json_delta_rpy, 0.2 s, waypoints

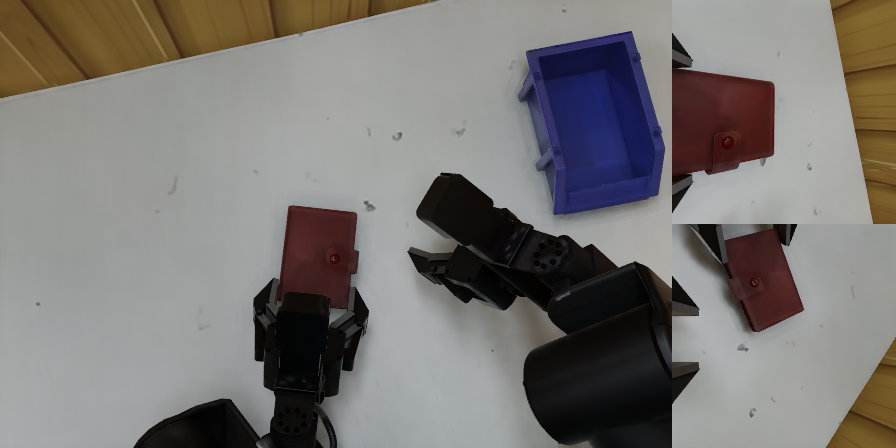R 319 -181 100, 41 39 -83, 71 -70 2, 35. L 302 -47 36, 72 -26 -65, -34 -94 0, 78. Camera 203 -48 954, 18 -4 -98, -23 -97 0

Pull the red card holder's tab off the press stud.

{"right": {"position": {"x": -2.3, "y": 14.4, "z": -14.1}, "rotation": {"roll": -1.2, "pitch": 1.6, "yaw": 2.8}, "grip": 0.32}, "left": {"position": {"x": -0.9, "y": -18.8, "z": -1.1}, "rotation": {"roll": -0.1, "pitch": -0.5, "yaw": -4.8}, "grip": 0.62}}
